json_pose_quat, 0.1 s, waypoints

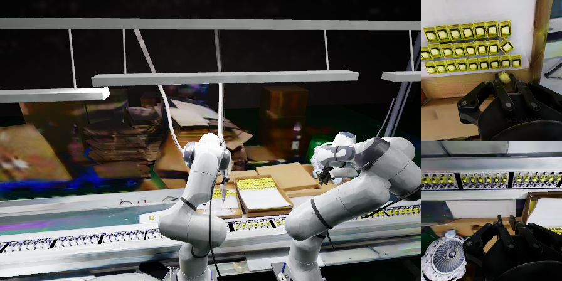R 380 -529 364, 26 0 -97, 0 100 0, 24. L 703 115 159, 0 0 -100, 17 98 0, 30. Camera -672 244 1124, 91 -11 -40, -12 -99 0
{"right": {"position": [0.380, -0.529, 0.364], "rotation": [0.129, -0.002, 0.992, 0.002], "gripper": 0.024}, "left": {"position": [0.703, 0.115, 0.159], "rotation": [0.002, -0.087, -0.996, 0.002], "gripper": 0.030}}

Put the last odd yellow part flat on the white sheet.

{"right": {"position": [0.380, -0.528, 0.364]}, "left": {"position": [0.701, 0.115, 0.166], "rotation": [0.002, -0.093, -0.996, 0.000], "gripper": 0.001}}
